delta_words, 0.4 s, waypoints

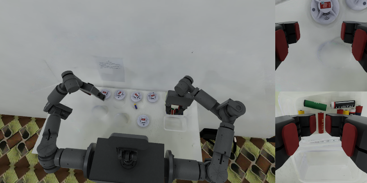R 303 1258 587, -1 100 0, 99 1 -17, 31. L -313 1173 691, 14 95 27, 89 -1 -46, 106. Camera 1271, 1 85 53, 100 -1 0

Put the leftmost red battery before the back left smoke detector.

R left 1 down 1 away 1 tipaway 0 close 3 L tipaway 0
